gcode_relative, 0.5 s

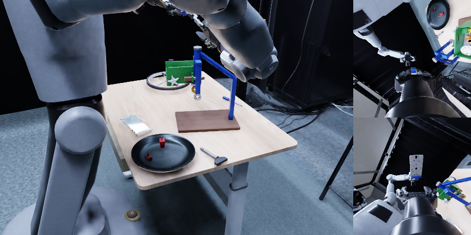R 381 -37 419, -11 99 8, 51 12 -85, 77. L 397 69 432, 21 -96 -16, 56 26 -79, 20. Camera -24 -905 628, 33 81 -49, 93 -38 -1

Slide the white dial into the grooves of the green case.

T1 G91 G1 X1.0 Y-0.9 Z-0.3 A-0.1 B0.0 C-0.2 S77.6
T2 G91 G1 X-15.4 Y-25.9 Z-8.9 A-3.2 B2.5 C-3.2 S8.0
